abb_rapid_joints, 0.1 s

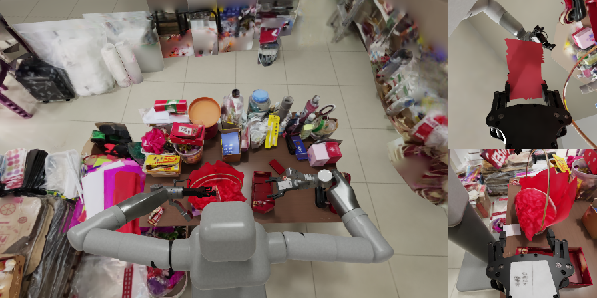R joints -73 84 55 -108 63 -7 72, 279 -218 259, 2 94 -35, 100 -5 -6, 69. L joints -97 76 128 -120 69 -12 53, 258 46 325, -6 -100 7, 61 -9 -79, 51. Camera -99 14 1334, 49 -3 -87, -6 -100 -1
T_ROB_R: MoveAbsJ [-72.6,84.1,55.1,-107.6,63.4,-7.2,71.7], vmax, fine, tool0;
T_ROB_R: g_MoveTo 69.0;
T_ROB_L: MoveAbsJ [-97.1,76.2,127.7,-120.2,68.9,-11.8,53.2], vmax, fine, tool0;
T_ROB_L: g_MoveTo 50.5;

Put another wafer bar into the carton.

T_ROB_R: MoveAbsJ [-73.6,79.9,52.4,-112.0,70.9,-13.5,71.7], vmax, fine, tool0;
T_ROB_R: g_MoveTo 69.8;
T_ROB_L: MoveAbsJ [-92.3,67.0,121.6,-121.0,75.2,3.2,48.7], vmax, fine, tool0;
T_ROB_L: g_MoveTo 44.1;
